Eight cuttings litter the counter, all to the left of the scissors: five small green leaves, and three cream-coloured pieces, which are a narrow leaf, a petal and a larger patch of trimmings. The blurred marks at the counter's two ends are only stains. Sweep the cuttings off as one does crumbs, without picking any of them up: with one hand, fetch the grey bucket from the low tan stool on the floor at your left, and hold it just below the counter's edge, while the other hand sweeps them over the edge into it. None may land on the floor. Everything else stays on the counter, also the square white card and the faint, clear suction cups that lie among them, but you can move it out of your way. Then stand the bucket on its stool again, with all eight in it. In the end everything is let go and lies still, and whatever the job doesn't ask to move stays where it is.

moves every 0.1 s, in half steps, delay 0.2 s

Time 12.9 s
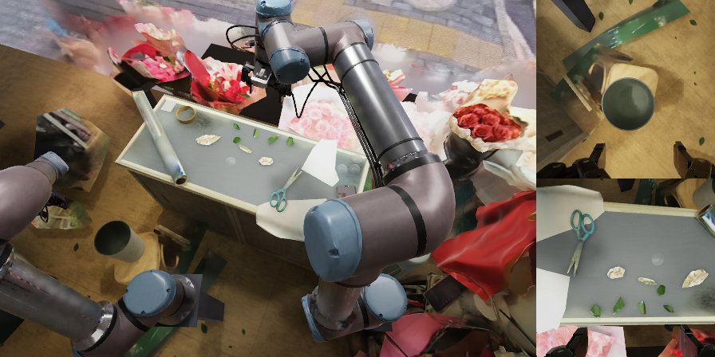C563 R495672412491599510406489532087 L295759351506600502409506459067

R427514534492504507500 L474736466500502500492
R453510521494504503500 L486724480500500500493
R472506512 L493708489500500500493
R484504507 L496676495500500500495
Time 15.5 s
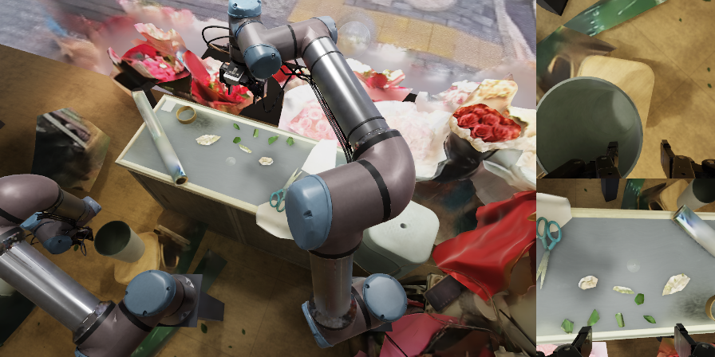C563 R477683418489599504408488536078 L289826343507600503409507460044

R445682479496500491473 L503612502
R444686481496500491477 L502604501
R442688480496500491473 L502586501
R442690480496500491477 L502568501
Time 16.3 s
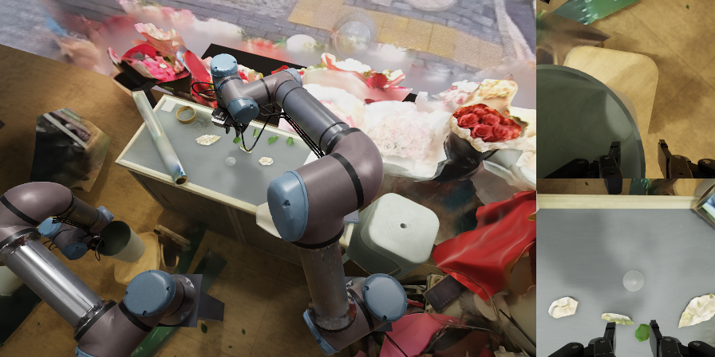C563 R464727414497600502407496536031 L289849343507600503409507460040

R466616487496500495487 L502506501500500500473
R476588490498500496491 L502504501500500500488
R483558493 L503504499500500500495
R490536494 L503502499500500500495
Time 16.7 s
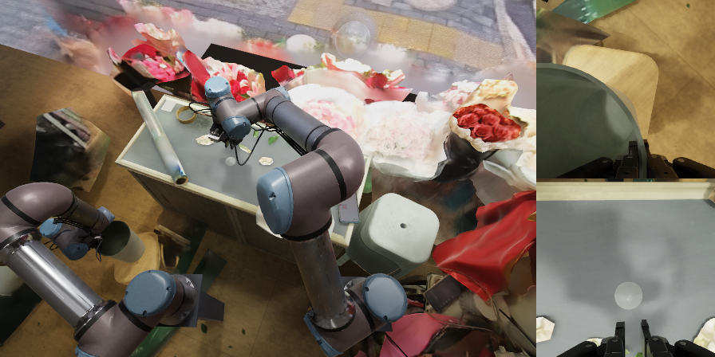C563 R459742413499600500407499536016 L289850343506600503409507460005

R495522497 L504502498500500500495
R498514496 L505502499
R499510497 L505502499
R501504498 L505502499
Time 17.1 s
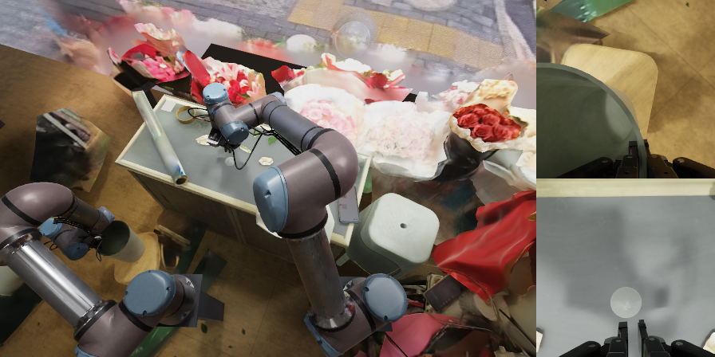C563 R458747412499600500407499536012 L289850343506600503409507460005

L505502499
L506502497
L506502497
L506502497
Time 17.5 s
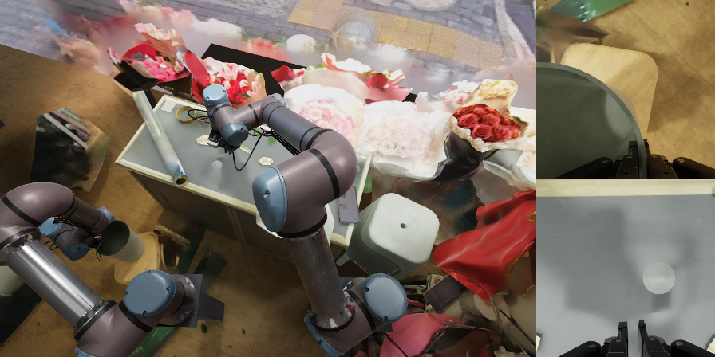C563 R458748412500600500407500536012 L289850343506600503409506460005

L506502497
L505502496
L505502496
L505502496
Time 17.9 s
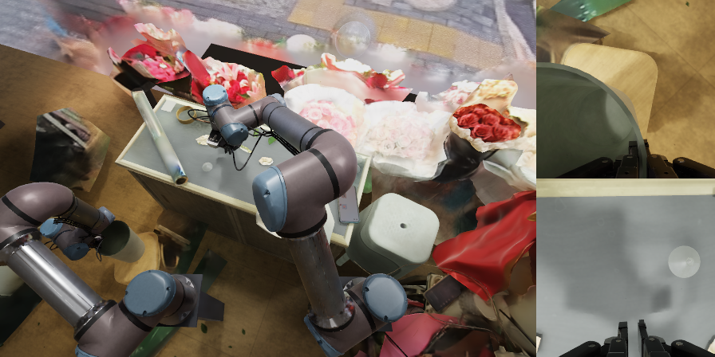C563 R458748412500600500407500536012 L289850343506600503409506460005

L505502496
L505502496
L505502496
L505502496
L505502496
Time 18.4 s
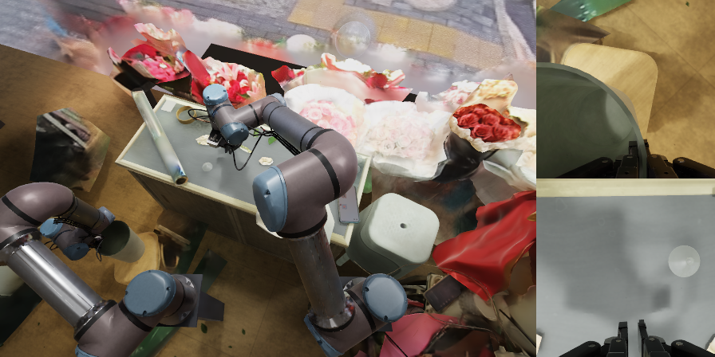C563 R458748412500600500407500536012 L289850343506600503409506460005

L505502496
L505492496
R499500502 L505482496
R502500504 L506450497
R505500507 L507418500
R510502511500504500500 L519380504
R515504514 L535356504500504500495
R519506518 L571350505500506500495
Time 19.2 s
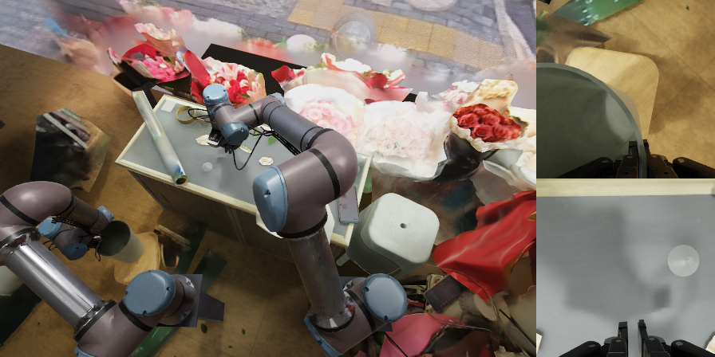C563 R458748412500600500407500536012 L290846343506600502409507460005

R523508520500506500500 L604352505500508500495
R527508525500508500500 L641368504500510500495
R530510527500508500500 L666382505502512501495
R535512532498510499500 L685394504502514501495
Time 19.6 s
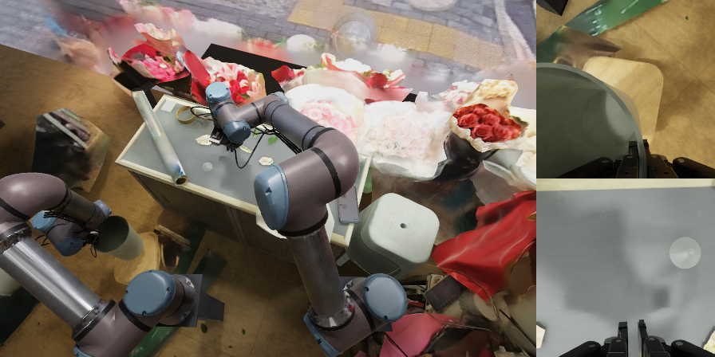C563 R460748414499600500407499538012 L297830343507600502408507462005

R537512536498510499500 L697400504502516501495
R542514539498512499500 L701404504500516500495
R546514541498512499500 L704406503500516500495
R547514542500512500500 L704408503500516500495
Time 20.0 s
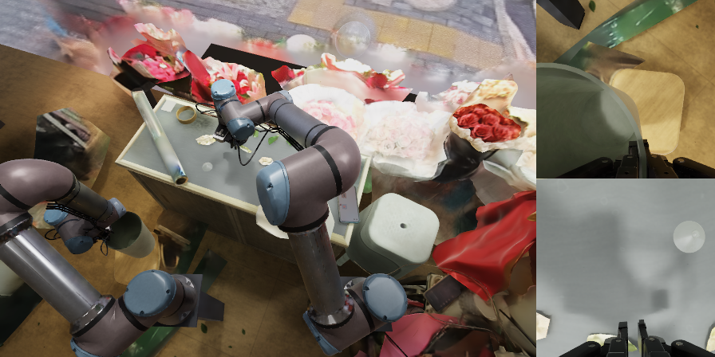C563 R464748418499600500409499541012 L318817344506600502406507467005

R549514543500512500500 L706408504500516500495
R547516542500512500500 L706408504501516498495
R546516541500512500500 L707408503501514498495
R539522537500510500500 L704412503501514498495
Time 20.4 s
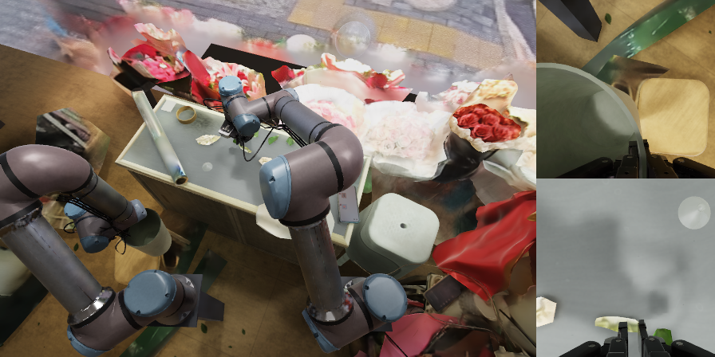C563 R469749423500600500411500546012 L343806345507600501404507473005

R535526532498510499500 L702414502502514501495
R529530526498508499500 L696422501502512501495
R525534521498506499500 L692428501502512501495
R519536516 L683436500500510500495
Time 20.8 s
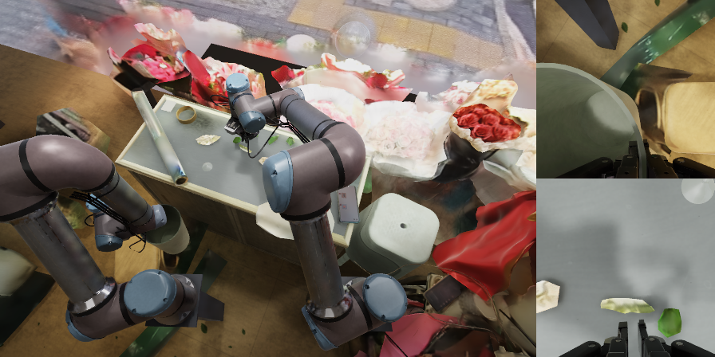C563 R474751427500600500413499550012 L368796346507600501402507479005

R514536513 L677444499500508500495
R509534508 L668452498
R508532507 L661458499
R505528503 L643466498
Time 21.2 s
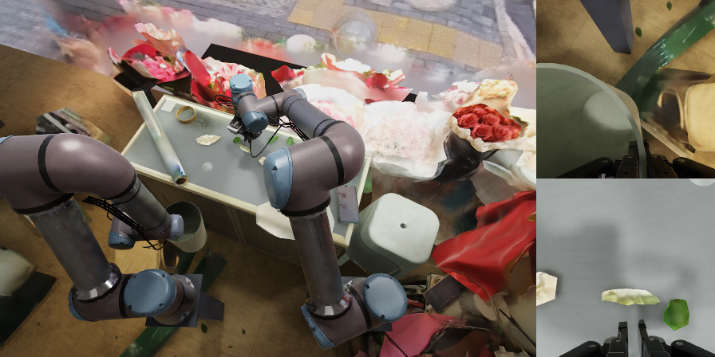C563 R477755430500600500414500551012 L390788346507600501402507483005

R504526500 L628472499
R504520500 L601478497
R503518499 L578484497
R503514499 L550490497
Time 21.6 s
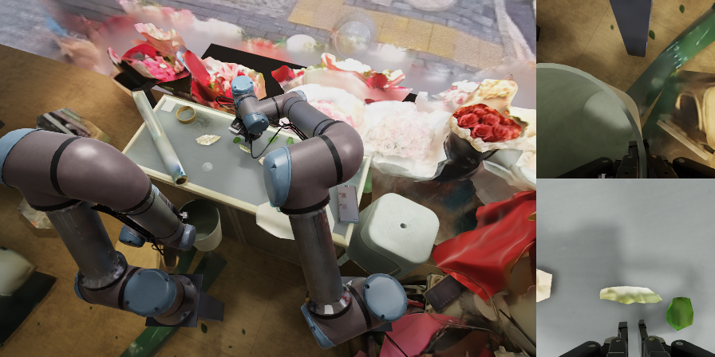C563 R477757430500600500414500551012 L408784347507600500401507484005

R503510499 L529492498
R504508498 L514496499
R504508498 L505496499
R502506497 L503498499
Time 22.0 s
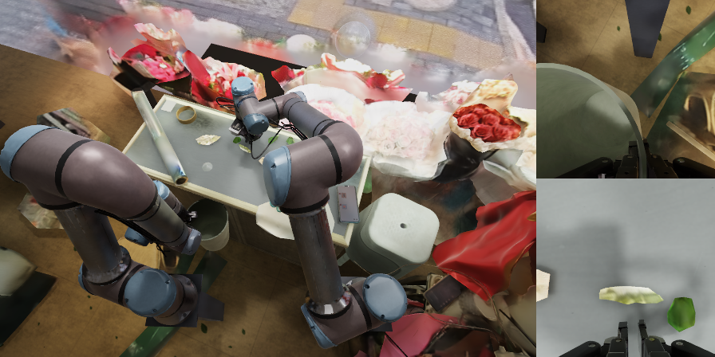C563 R477758431500600500414500551012 L416782346507600500401507484005

R501506498
hold
hold
hold
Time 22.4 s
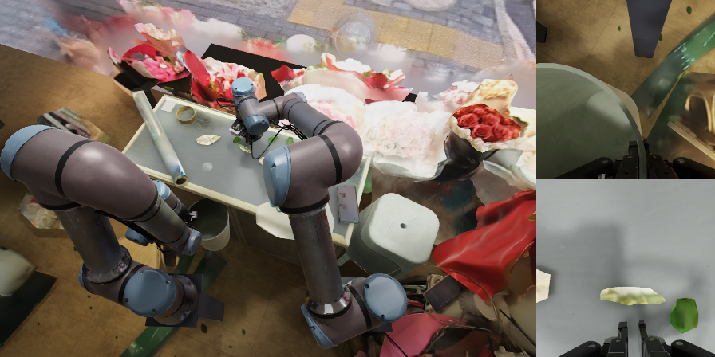C563 R477759430500600500414500551012 L416782346507600501401507484005

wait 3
R493498492
R488498484
R480498470
R473498459
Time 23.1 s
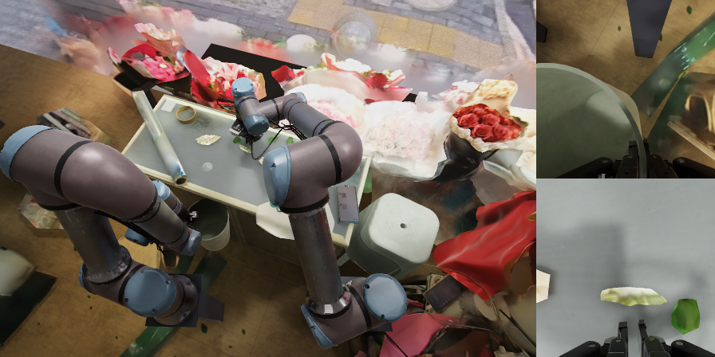C563 R477760430500600499414500551012 L416782346507600501401507484005

R466494448
R458494436
R451494421502498501500
R444494409
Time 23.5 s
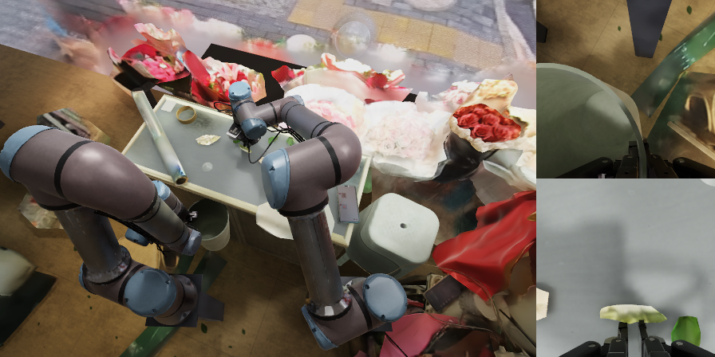C563 R475760426500600499414500551012 L416782346507600501401507484005

R438496396502496501500
R433496389502494501500
R431496383500494500500
R431496381500494500500
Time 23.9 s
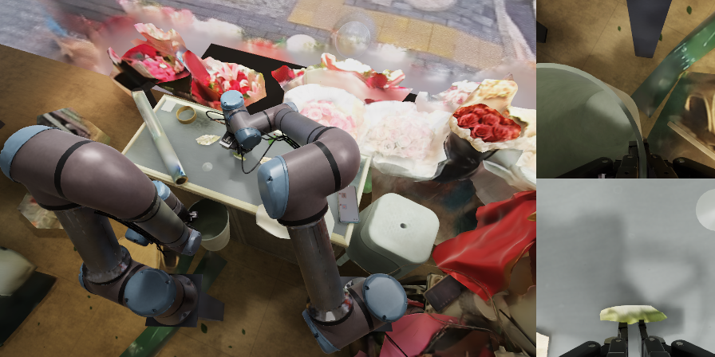C563 R468760415500600500414500551012 L416782346507600501401507484005

R431494381500492500500
R432494379500492500500
R434494378500492500500
R434496378502492501500
